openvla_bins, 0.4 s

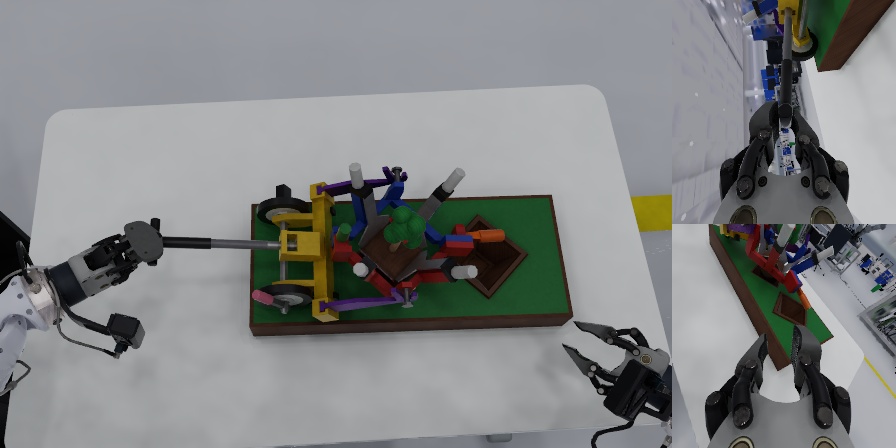R 324 153 907, -77 -49 41, 48 -87 -13, 29. L -252 23 931, 83 -45 33, -14 40 91, 15. Camera 1019, 0 -39 -92

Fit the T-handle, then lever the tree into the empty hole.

128 128 128 128 128 128 71 129 123 116 127 110 134 0
